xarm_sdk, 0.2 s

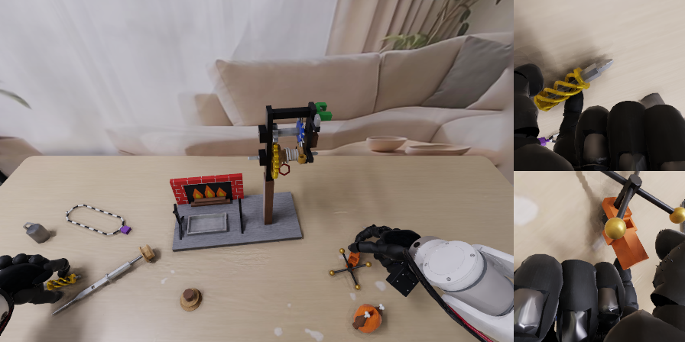R 469 -242 43, 30 83 -47, -58 55 60, 36, tips -17 -127 202, 3 -174 206, -4 -123 119, -5 -129 104, 21 -117 97. L 395 446 11, 11 -29 -95, 93 38 -1, 32, tips -19 136 204, 2 171 194, -4 127 108, 4 136 94, 15 128 80. Camera 161 -10 622, 70 1 -72, 0 -100 -1
right.set_servo_cartesian([468.8, -241.8, 42.7, 128.2, 40.5, -172.8])
right.set_gripper_position(348)
right.move_thumb(-17.1, -127.3, 202.5)
right.move_index(2.7, -173.8, 206.3)
right.move_middle(-3.8, -123.5, 119.5)
right.move_ring(-4.7, -128.6, 103.8)
right.move_little(20.6, -117.4, 96.6)
left.set_servo_cartesian([395.4, 446.2, 10.8, -179.2, 18.1, 112.4])
left.set_gripper_position(291)
left.move_thumb(-19.4, 136.2, 204.2)
left.move_index(2.1, 171.5, 194.3)
left.move_middle(-3.9, 127.3, 107.5)
left.move_ring(4.4, 135.9, 94.0)
left.move_little(14.8, 127.9, 80.2)

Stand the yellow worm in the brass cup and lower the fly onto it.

right.set_servo_cartesian([468.6, -242.8, 41.7, 128.3, 40.4, -172.8])
right.set_gripper_position(0)
right.move_thumb(-6.1, -135.6, 199.5)
right.move_index(10.3, -160.3, 198.7)
right.move_ring(-4.8, -128.7, 103.8)
right.move_little(20.5, -117.5, 96.5)
left.set_servo_cartesian([395.5, 447.5, 10.9, -179.3, 18.1, 112.7])
left.set_gripper_position(0)
left.move_thumb(-8.4, 145.6, 200.6)
left.move_index(8.4, 159.7, 186.7)
